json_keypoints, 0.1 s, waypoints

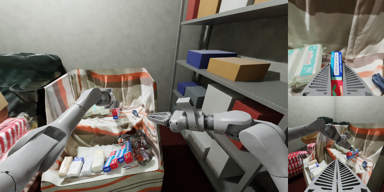R 493 2 218, 46 85 -26, 88 -48 0, 0. L 826 256 67, 76 3 -65, 8 -100 4, 35. Base. Camera 37 27 566, 89 0 -46, 0 -100 0
{"right": {"points": [437.9, -100.0, 249.6, 484.2, 6.7, 218.3, 501.8, -2.8, 218.4]}, "left": {"points": [734.7, 252.4, 145.0, 828.1, 229.1, 68.3, 823.7, 283.8, 65.9]}, "base": [0.0, 0.0, 0.000]}

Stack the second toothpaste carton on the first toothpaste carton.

{"right": {"points": [437.6, -99.3, 250.4, 484.3, 6.8, 217.8, 501.8, -2.9, 217.7]}, "left": {"points": [733.7, 252.4, 138.0, 827.2, 231.8, 61.5, 823.0, 281.3, 59.2]}, "base": [-0.2, 0.0, 0.000]}
